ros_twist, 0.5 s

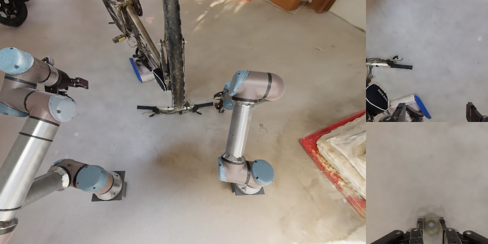R 596 -371 27, 0 0 -100, 9 100 0, 26. L 376 463 594, 47 0 -88, -1 100 -1, 87. Camera -172 -5 1198, 50 -3 -87, -4 -100 1

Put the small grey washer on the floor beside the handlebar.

right_twist: {linear: {x: -0.049, y: -0.004, z: 0.016}, angular: {x: 0.00, y: 0.00, z: 0.00}}
right_gripper: {position: 0.000}
left_twist: {linear: {x: 0.000, y: 0.000, z: 0.000}, angular: {x: 0.00, y: 0.00, z: 0.00}}
left_gripper: {position: 0.087}
